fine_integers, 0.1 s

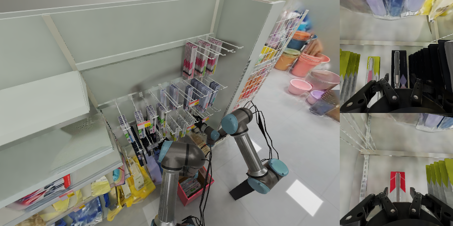R 709 -175 677, 98 10 -17, -10 99 0, 72. L 659 213 674, 98 4 -18, -5 100 -1, 72. Camera 70 433 1690, 58 -34 -74, -50 -86 0
70907,-17470,67663,-856,17360,766,7199,65932,21339,67399,-444,17473,278,7163

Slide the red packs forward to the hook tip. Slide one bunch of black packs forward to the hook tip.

71978,-17423,67466,-860,17400,771,7180,66410,21324,67298,-431,17476,296,7160
